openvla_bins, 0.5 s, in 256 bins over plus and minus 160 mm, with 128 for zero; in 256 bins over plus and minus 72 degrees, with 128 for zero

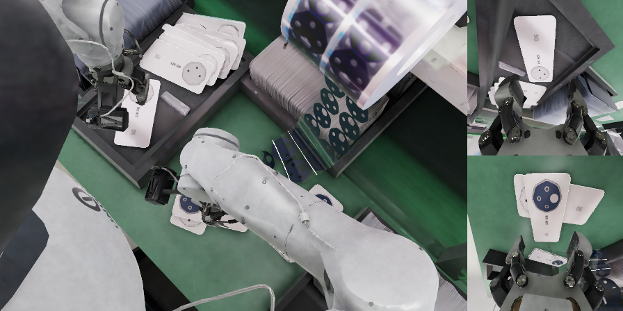R -32 94 928, 0 32 95, 23 -92 31, 89. L -227 -132 948, 0 32 95, -99 -11 4, 82. Camera 965, 0 -32 -95

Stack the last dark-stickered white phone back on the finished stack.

145 139 147 128 128 128 190 128 128 128 128 128 128 175
